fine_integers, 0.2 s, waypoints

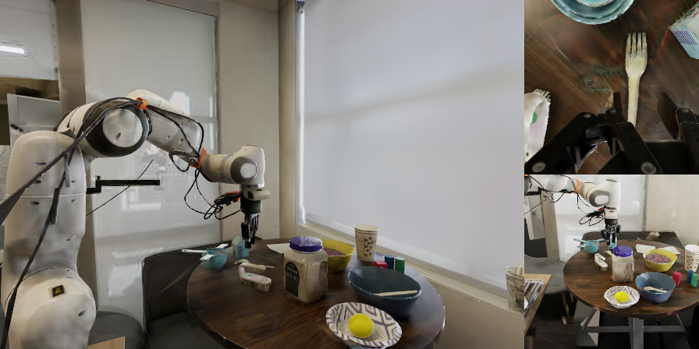R 511 250 86, -2 4 -100, 67 74 1, 41. Camera 154 -576 390, 44 90 -6, 90 -44 0
51145,24988,8574,-11100,-29047,-395,4059

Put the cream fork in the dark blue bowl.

52669,24462,7774,-11379,-29283,-17,4007
